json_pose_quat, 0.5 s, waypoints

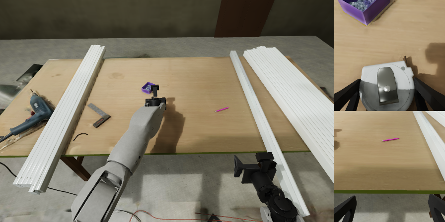R 448 -248 113, 94 0 -34, 1 -100 3, 89. L 827 130 29, 74 6 -67, 7 -100 0, 64. Base. Camera 157 62 714, 67 1 -75, 0 -100 -1
{"right": {"position": [0.448, -0.248, 0.113], "rotation": [0.010, 0.818, 0.013, 0.574], "gripper": 0.089}, "left": {"position": [0.827, 0.130, 0.029], "rotation": [0.015, -0.914, -0.034, -0.403], "gripper": 0.064}, "base": [0.000, 0.000, 0.000]}

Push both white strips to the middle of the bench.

{"left": {"position": [0.828, 0.132, 0.028], "gripper": 0.090}}
